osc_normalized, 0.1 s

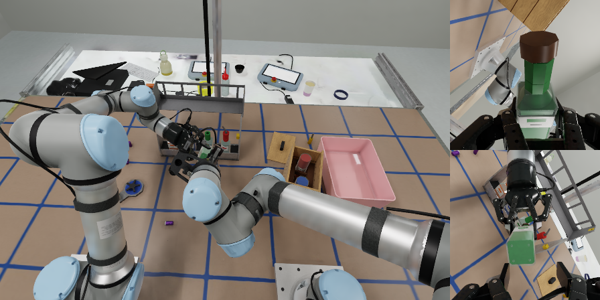R 344 -3 329, 78 3 -63, 57 -47 68, 65. L 427 22 258, -54 -84 -9, 52 -41 75, 47. Camera -110 -63 949, 63 1 -78, 4 -100 1

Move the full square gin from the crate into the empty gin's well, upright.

[-0.006, -0.019, 0.021, 0.011, 0.024, -0.027, -0.45, -0.001, 0.003, -0.014, 0.012, -0.078, 0.003, 0.84]
